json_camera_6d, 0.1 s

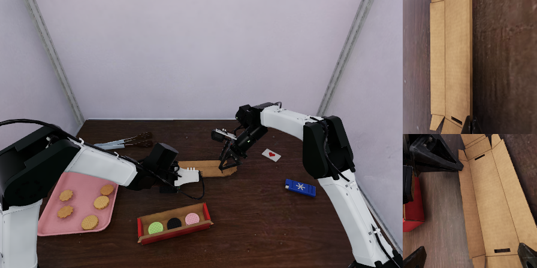R 74 102 814, -70 69 21, 8 -21 97, 94. L -74 156 814, 39 18 90, 3 98 -21, 2. Camera 665, 0 -77 -64
{"right": {"position": [0.074, 0.102, 0.814], "rotation": [-0.711, -0.698, -0.085, 0.085, -0.206, 0.975], "gripper": 0.094}, "left": {"position": [-0.074, 0.156, 0.814], "rotation": [0.919, -0.106, -0.380, 0.026, 0.978, -0.209], "gripper": 0.002}}

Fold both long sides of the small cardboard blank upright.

{"right": {"position": [0.074, 0.102, 0.814], "rotation": [-0.710, -0.699, -0.085, 0.085, -0.205, 0.975], "gripper": 0.094}, "left": {"position": [-0.076, 0.158, 0.807], "rotation": [0.914, -0.176, -0.365, 0.022, 0.921, -0.389], "gripper": 0.000}}
